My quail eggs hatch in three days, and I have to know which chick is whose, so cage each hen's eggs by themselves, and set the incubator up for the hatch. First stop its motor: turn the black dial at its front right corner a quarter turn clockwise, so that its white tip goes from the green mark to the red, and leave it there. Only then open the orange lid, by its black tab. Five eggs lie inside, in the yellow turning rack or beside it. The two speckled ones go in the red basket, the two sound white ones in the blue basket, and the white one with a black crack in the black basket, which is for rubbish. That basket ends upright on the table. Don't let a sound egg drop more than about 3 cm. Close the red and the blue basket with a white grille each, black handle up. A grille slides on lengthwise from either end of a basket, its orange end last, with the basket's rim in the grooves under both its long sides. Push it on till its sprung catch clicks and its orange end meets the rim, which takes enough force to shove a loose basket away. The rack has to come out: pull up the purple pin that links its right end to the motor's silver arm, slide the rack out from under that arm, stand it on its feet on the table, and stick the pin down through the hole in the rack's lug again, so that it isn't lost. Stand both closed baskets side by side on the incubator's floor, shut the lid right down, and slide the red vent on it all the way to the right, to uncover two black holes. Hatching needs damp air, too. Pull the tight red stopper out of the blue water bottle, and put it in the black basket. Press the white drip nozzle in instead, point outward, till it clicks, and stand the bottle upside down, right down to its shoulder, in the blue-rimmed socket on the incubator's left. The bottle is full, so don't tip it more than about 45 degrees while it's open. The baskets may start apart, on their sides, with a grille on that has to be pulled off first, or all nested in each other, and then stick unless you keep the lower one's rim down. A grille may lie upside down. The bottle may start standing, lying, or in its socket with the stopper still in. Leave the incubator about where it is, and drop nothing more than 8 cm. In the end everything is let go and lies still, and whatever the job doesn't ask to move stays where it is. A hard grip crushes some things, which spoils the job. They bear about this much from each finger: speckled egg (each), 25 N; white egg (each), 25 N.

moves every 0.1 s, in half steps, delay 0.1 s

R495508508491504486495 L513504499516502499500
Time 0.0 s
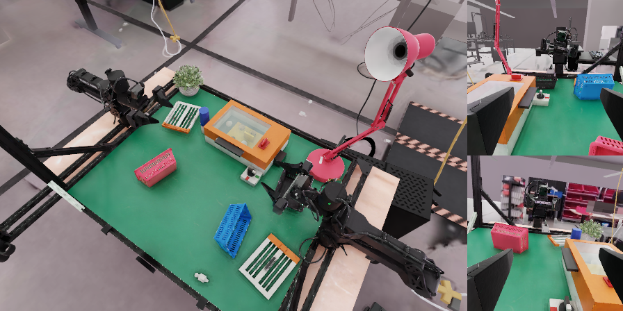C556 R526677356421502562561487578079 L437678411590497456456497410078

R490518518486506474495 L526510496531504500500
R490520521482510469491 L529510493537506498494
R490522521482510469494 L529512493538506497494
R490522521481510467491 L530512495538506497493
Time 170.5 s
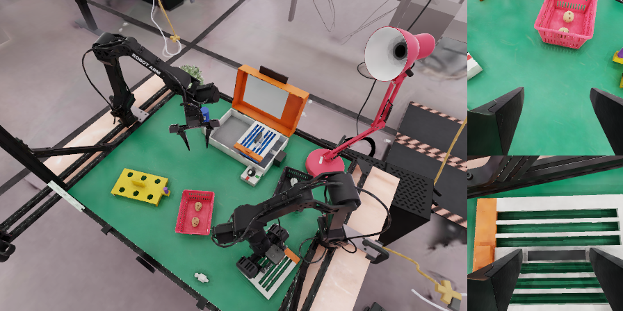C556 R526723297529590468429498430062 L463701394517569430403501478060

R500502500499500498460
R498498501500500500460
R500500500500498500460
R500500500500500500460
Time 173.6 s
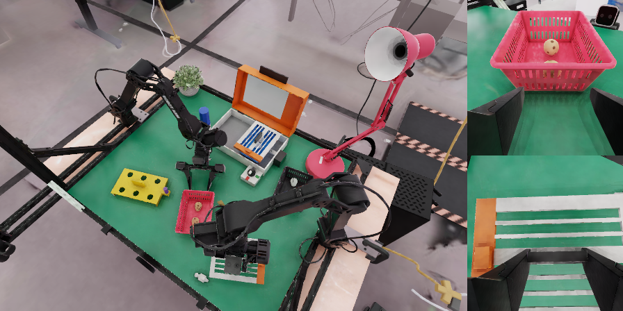C556 R500706298502599488401503515046 L464723362498540408400500502060

R464496499504538510490
R464496499501540509490
R462496500501540509490
R462496500501540509490
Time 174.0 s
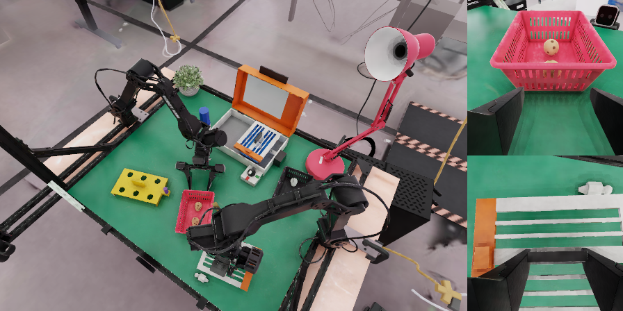C556 R492705298492599493410496544046 L464723362498540408400500502060

R464496499499538510490
R464496499498538511490
R464498499495538510490
R464498499495538510490
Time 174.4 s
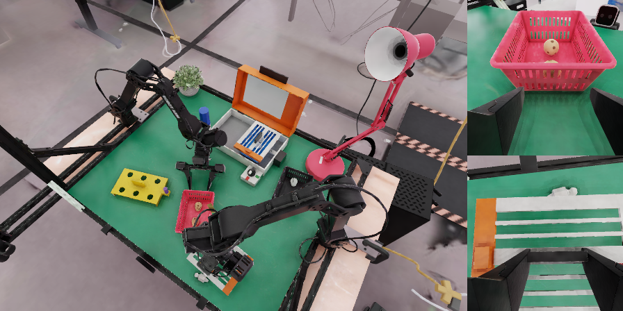C556 R486705298485599496424491564046 L464723362498540408400500502060

R464500499495538510490
R464500499495538510490
R464502499493536511490
R464502499491536513490
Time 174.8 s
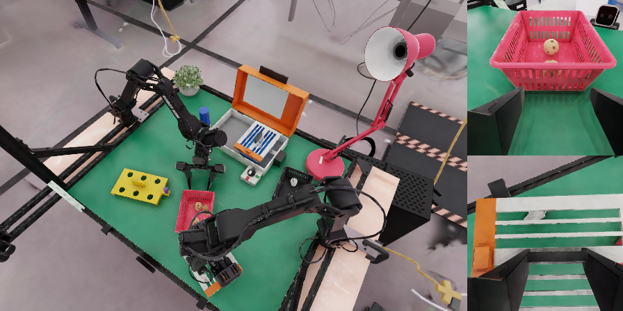C556 R479705298476597499447488584046 L464723362498540408400500502060

R467504500490536514490
R467506500490538514490
R466508498489536512490
R464508499489536512490
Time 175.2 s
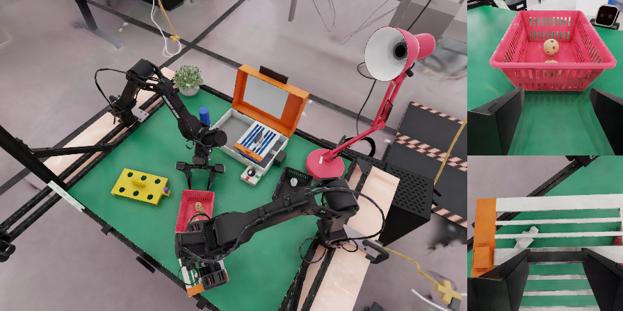C556 R472706298467595500471490595046 L464723362498540408400500502060

R469506500489534512490
R474506500490528511490
R478506500492522510490
R488504500496512505490
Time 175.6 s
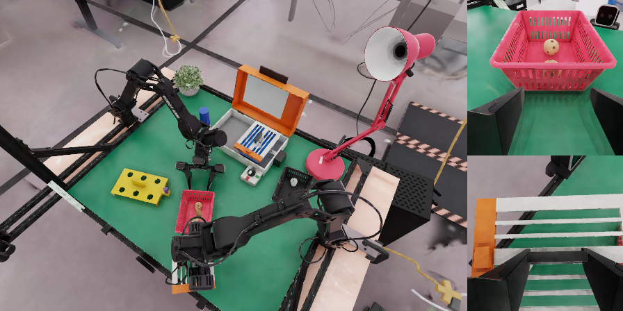C556 R467708298461592502491494599046 L464723362498540408400500502060

R491502501498510504490
R488502500498510504490
R488502500496512505490
R488502500495510503490
